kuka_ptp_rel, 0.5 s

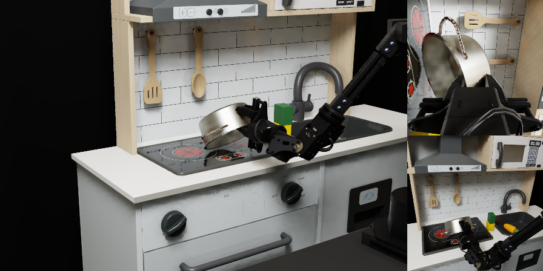R joints 50 2 52 -130 75 61, 291 164 87, 99 4 15, -15 3 99, 27. Camera -551 849 355, 79 -55 -27, -58 -82 0

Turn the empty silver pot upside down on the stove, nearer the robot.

PTP_REL {A1 3.36, A2 -8.28, A3 -0.55, A4 17.40, A5 -15.71, A6 -14.51}
GRIP(32.1)
